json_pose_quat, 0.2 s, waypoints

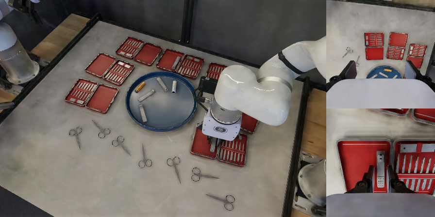R 7 -223 25, 0 1 -100, 13 -99 -1, 20. L 19 273 337, 8 9 -99, 99 7 8, 89. Camera -358 -215 703, 50 23 -83, 40 -91 -1
{"right": {"position": [0.007, -0.223, 0.025], "rotation": [0.003, -0.998, -0.065, 0.000], "gripper": 0.020}, "left": {"position": [0.019, 0.273, 0.337], "rotation": [0.004, -0.680, -0.731, -0.061], "gripper": 0.089}}

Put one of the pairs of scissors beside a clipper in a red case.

{"right": {"position": [0.007, -0.223, 0.026], "gripper": 0.028}}
